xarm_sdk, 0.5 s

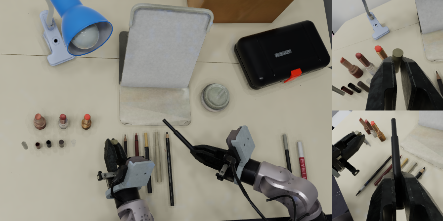R 291 -42 120, 42 79 -44, 71 -59 -38, 9. L 308 132 95, 95 25 -20, 15 -90 -42, 9. Camera 142 206 874, 29 -23 -93, -2 -97 23
right.set_servo_cartesian([291.5, -42.1, 119.9, -139.3, -54.7, 15.3])
right.set_gripper_position(93)
left.set_servo_cartesian([307.5, 131.7, 94.8, -115.4, -62.4, -52.3])
left.set_gripper_position(96)

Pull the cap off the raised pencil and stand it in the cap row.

right.set_servo_cartesian([296.0, -32.8, 104.0, -104.0, -37.2, -23.0])
right.set_gripper_position(0)
left.set_servo_cartesian([315.1, 178.2, 54.2, -179.5, -64.5, 14.0])
left.set_gripper_position(0)
